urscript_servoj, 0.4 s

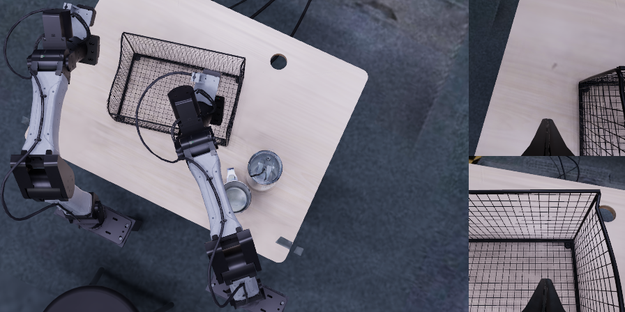R joints 44 108 91 -31 23 22, 410 76 198, 72 15 -67, 23 -97 2, 0. L joints 26 97 86 -48 6 10, 393 406 196, 51 14 -85, 25 -97 -1, 0. Camera 108 -142 1496, 14 7 -99, 44 -90 0
servoj([0.7692, 1.8845, 1.5954, -0.5390, 0.4057, 0.3761]) # right
rq_move(255) # right
servoj([0.4534, 1.6950, 1.5088, -0.8360, 0.1029, 0.1785]) # left
rq_move(255) # left

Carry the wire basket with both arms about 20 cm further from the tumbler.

servoj([0.7426, 1.8090, 1.5112, -0.5011, 0.3854, 0.3562]) # right
rq_move(104) # right
servoj([0.4113, 1.6248, 1.4459, -0.8278, 0.0942, 0.1501]) # left
rq_move(105) # left
